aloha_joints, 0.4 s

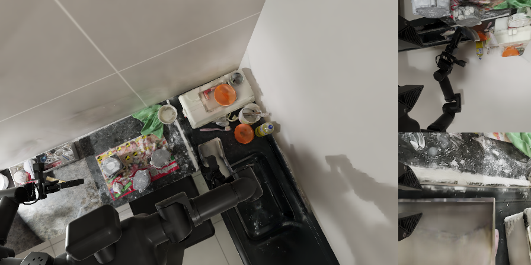R joints -10 -83 101 -102 -80 -41 -12, 160 -407 16, 56 14 -82, 2 -99 -16, 32. L joints -50 63 -76 -79 83 55 -81, 297 194 255, -23 -97 -3, -9 -1 100, 54. Camera 134 -370 1490, 13 -5 -99, -39 -92 0
[-0.873, 1.105, -1.321, -1.383, 1.443, 0.964, -1.411, 0.53, -0.178, -1.448, 1.768, -1.787, -1.404, -0.714, -0.213, 0.31]

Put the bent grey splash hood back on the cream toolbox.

[-0.873, 1.105, -1.321, -1.383, 1.443, 0.964, -1.411, 0.53, -0.181, -1.448, 1.766, -1.784, -1.409, -0.716, -0.201, 0.00]
